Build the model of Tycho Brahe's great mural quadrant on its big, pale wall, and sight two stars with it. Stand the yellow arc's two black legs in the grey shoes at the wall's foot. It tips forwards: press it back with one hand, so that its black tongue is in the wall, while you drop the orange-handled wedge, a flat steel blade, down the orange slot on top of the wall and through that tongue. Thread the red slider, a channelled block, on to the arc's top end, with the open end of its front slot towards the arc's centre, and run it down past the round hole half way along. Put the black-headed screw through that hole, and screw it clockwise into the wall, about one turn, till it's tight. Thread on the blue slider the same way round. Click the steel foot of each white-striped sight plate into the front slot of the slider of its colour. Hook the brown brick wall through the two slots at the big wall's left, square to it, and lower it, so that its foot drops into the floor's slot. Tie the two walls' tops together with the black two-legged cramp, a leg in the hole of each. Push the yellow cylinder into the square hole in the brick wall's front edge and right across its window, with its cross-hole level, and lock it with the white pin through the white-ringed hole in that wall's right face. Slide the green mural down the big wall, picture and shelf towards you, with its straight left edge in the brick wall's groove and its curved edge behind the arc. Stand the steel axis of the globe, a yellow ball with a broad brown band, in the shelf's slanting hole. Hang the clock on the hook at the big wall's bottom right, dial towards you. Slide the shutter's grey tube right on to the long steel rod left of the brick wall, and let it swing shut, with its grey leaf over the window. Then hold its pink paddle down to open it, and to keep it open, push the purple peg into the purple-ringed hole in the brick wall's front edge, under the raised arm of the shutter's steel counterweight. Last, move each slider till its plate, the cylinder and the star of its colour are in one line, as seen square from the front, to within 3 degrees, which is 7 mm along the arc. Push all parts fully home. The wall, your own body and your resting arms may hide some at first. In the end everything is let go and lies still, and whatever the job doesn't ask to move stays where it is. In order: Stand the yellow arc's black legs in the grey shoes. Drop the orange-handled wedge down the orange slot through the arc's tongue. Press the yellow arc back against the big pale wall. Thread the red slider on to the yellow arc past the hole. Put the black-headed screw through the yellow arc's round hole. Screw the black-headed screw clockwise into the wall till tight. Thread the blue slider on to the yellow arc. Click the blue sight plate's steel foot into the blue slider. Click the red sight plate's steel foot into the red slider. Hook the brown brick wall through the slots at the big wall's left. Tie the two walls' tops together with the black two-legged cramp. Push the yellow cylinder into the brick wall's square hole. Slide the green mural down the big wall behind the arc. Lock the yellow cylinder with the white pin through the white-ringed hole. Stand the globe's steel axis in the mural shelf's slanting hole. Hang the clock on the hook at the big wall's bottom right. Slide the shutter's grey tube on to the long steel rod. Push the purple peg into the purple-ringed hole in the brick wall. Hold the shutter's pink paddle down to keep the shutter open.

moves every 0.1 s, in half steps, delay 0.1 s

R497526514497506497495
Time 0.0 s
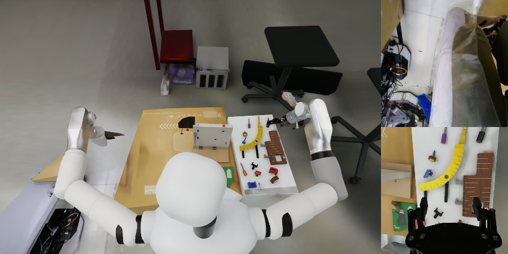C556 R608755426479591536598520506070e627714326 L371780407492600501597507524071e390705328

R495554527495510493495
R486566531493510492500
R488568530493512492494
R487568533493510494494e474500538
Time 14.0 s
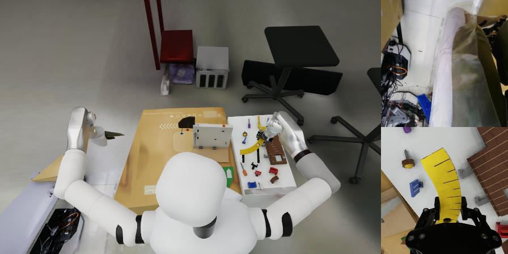C556 R596789423497595531587518454030e624717328 L371780407492600501597507524071e390705328

R452480473528500500490
R443482472532500501490
R439482474534498500490
R457492477519498499490
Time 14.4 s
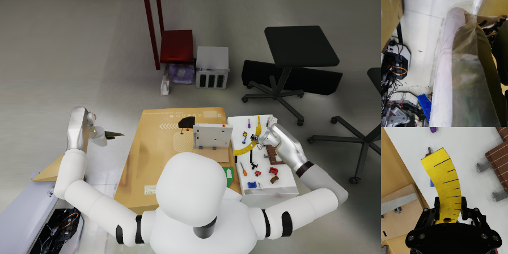C556 R585785419497585553587528460030e628719319 L371780407492600501597507524071e390705328

R458492479521500499490
R446482486532502499490e504514477
R456494480517498500490e503506486
R465498481515498499490
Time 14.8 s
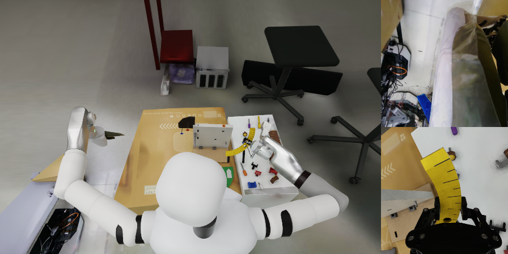C556 R575783416497576565587534464030e629723315 L371780407492600501597507524071e390705328

R461490487523500498490
R441490479526498501490
R441490479526500501490
R438490478526500501490
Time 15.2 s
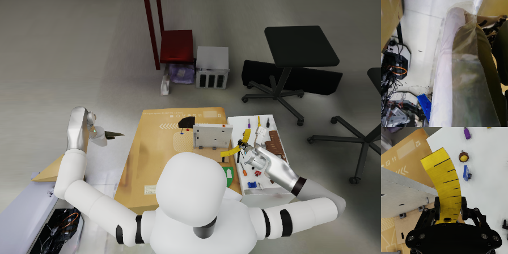C556 R567780414499562578587538470030e627729313 L371780407492600501597507524071e390705328

R433488480528498500490
R428486480532498501490e472550500
R423490477534498500490e466554500
R449498483520498501490
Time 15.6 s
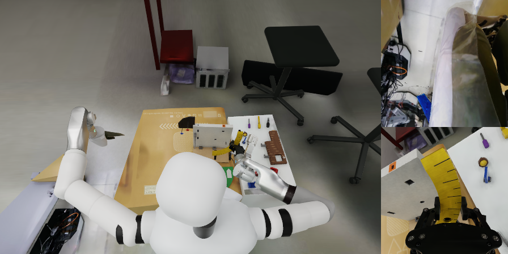C556 R555776411500541591588543480030e623738312 L371780407492600501597507524071e390705328

R455502487518498502490
R455492493529500498490
R444502487528498500490
R452504492524500502490
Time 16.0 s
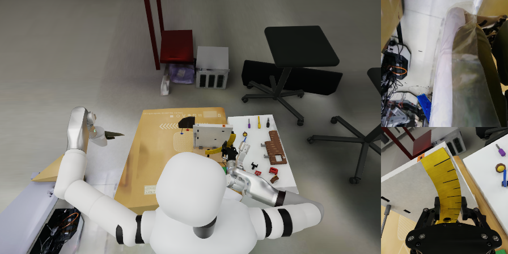C556 R545775409499524597588546489030e616746312 L371780407492600501597507524071e390705328

R463506499522500500490
R469506503521500499490
R480512510518500497490
R486516514517500500490
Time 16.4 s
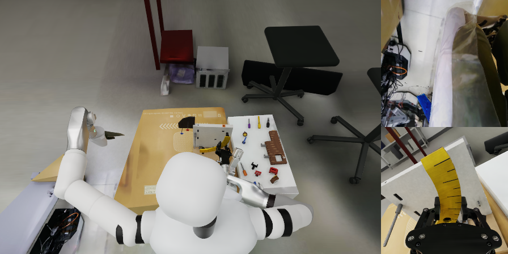C556 R540776410500509600588547496030e610752312 L371780407492600501597507524071e390705328

R492520524519500499490
R493520528519500499490
R497514520512500498490
R496508518508500499490
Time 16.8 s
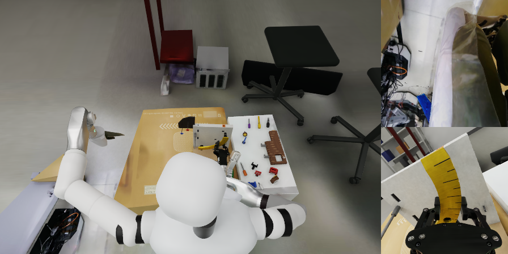C556 R539781415500498600588547501030e605755314 L371780407492600501597507524071e390705328

R497506520506500500490
R499504520
R499500513
R498500511
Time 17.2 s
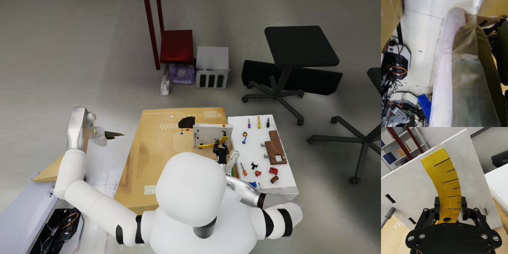C556 R539782418500496600588547502030e603756315 L371780407492600501597507524071e390705328

R498500511
R498500511e490508497
R498500511e490508497
R502502510
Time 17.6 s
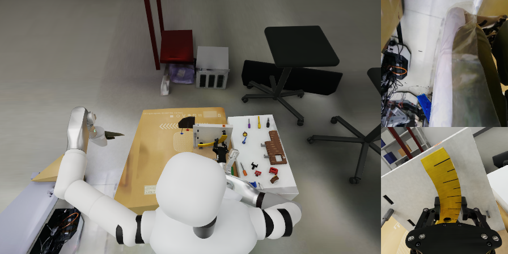C556 R538783420500496600588547502030e602757316 L371780407492600501597507524071e390705328

R502502510
R500496506
R500492504
R499492503
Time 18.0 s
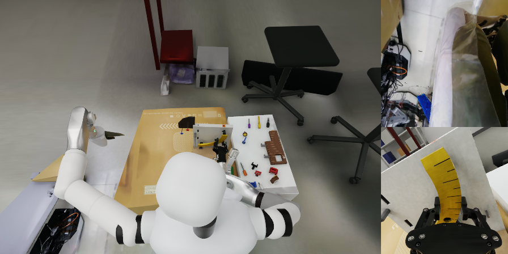C556 R539784421500496600588547502030e601757316 L371780407492600501597507524071e390705328

R499492503
R501492502
R501492502
R501494502
R501496502
R501496502
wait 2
R499500503504500499490
R497502503
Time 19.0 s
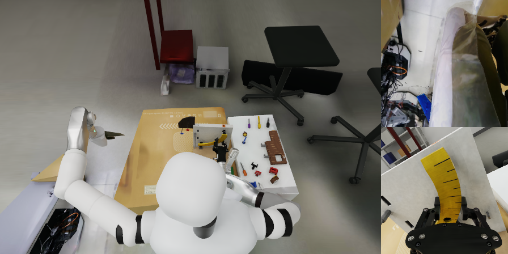C556 R539783422500495600588547503030e601758316 L371780407492600501597507524071e390705328

R496512500
R497518499
R497522499
R497522499
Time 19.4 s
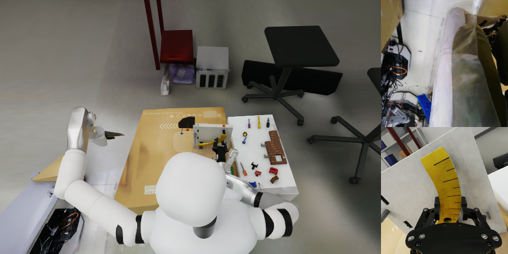C556 R538785422500493600588547503030e600758316 L371780407492600501597507524071e390705328

R499528496
R498532494497498499490
R500522489504500499490
R499514485508500499490
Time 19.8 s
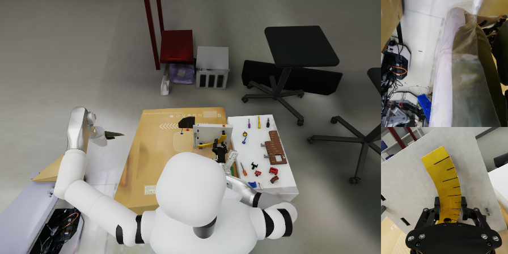C556 R538788422500491600588547505030e598759316 L371780407492600501597507524071e390705328

R499514485508500499490
R499514485506500498490
R498512484507500497490e485516478
R499512485508500499490e485516476
